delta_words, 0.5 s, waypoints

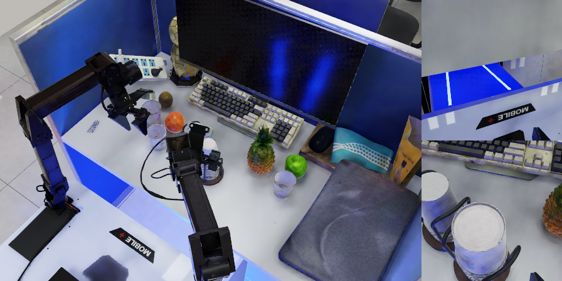R -25 1026 751, 28 60 75, 94 -2 -34, 71. L -233 1010 820, 31 91 -26, 73 -41 -55, 82. Camera 1241, 0 79 61, 100 0 0

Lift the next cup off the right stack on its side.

R right 20 down 43 away 57 tipaway 0 close 1 L right 0 tipaway 0 close 1
